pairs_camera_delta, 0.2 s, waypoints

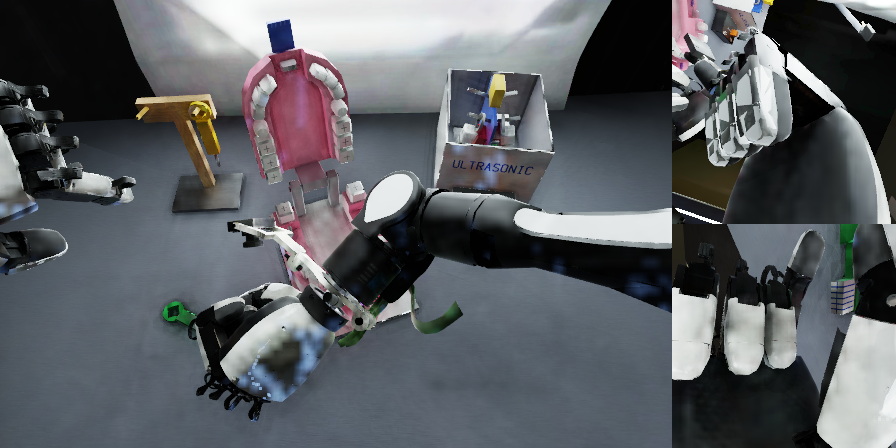R -119 117 475, -40 32 86, 49 -72 49, 24, tips 39 97 69, 40 48 75, 25 72 4, 39 72 -9, 54 69 -26. L -219 -8 364, 44 53 72, 84 -53 -12, 55, tips 28 -110 72, 31 -32 74, 17 -69 6, 32 -69 -7, 46 -70 -20. Camera 485, -5 -59 -81

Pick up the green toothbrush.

R: position x=-6 y=+7 z=+1 rotation rx=-0.6 ry=-0.9 rz=-1.2 grip=+5 thumb thumb_x=+0 thumb_y=-1 thumb_z=+0 index index_x=+0 index_y=+1 index_z=+0 | L: position x=+0 y=+0 z=+0 rotation rx=-0.1 ry=+0.0 rz=+0.1 grip=+4 thumb thumb_x=+0 thumb_y=+0 thumb_z=+0 index index_x=+0 index_y=-1 index_z=+0
